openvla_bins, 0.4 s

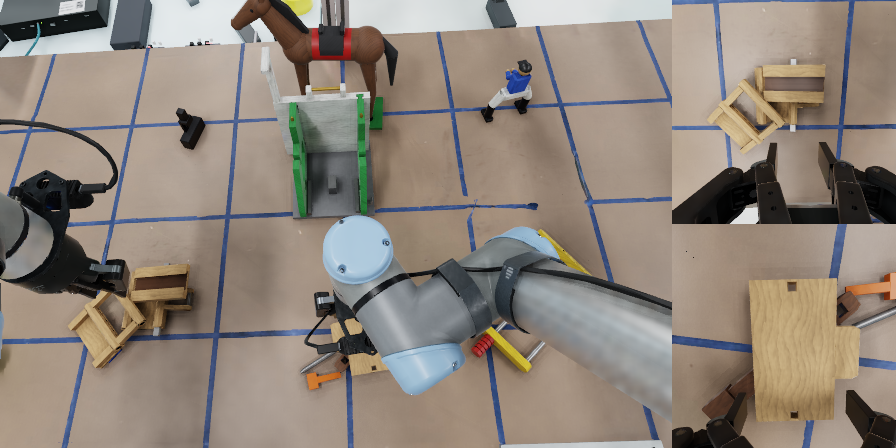R 45 146 748, 8 39 92, -99 17 1, 87. L -335 96 631, 5 40 91, 100 -5 -4, 39. Camera 791, -5 -40 -91

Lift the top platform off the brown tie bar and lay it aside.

128 129 131 128 128 128 255 128 128 128 128 128 128 115
